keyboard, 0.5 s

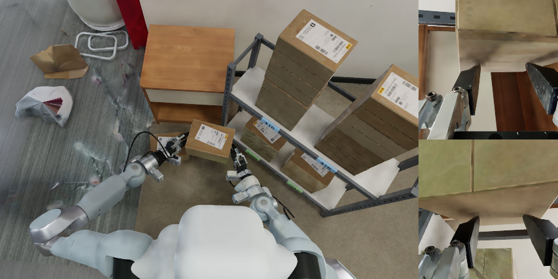R 115 1208 398, -35 18 92, 4 -98 21, 47. L -85 1206 452, 72 23 65, -8 97 -24, 47. Camera 1519, 1 94 34, 100 -1 0

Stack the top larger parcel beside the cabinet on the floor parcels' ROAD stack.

R> d110 r63 s50 e12 l1 L> d121 r62 s22 e10 x1
